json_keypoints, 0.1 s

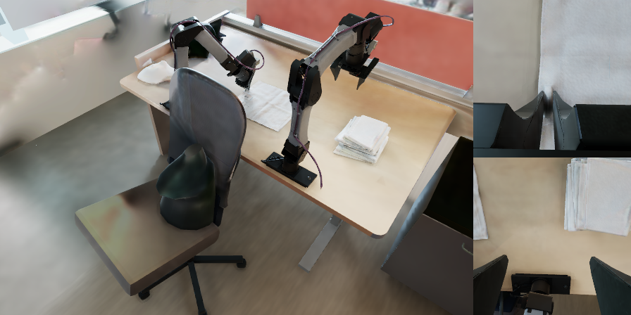R 277 -352 305, 44 2 -90, -1 -100 -3, 87. L 336 164 30, 71 4 -70, 4 -100 -2, 9. Camera -783 -674 965, 53 44 -73, 63 -78 -1
{"right": {"points": [223.3, -354.2, 412.5, 277.3, -298.5, 306.5, 275.8, -405.4, 303.5]}, "left": {"points": [250.1, 158.6, 114.3, 336.1, 149.5, 29.9, 334.9, 178.4, 30.6]}}

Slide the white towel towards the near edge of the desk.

{"right": {"points": [223.3, -354.2, 412.5, 277.4, -298.5, 306.5, 275.9, -405.4, 303.5]}, "left": {"points": [252.3, 157.9, 116.3, 339.0, 153.1, 32.9, 338.1, 173.0, 33.3]}}
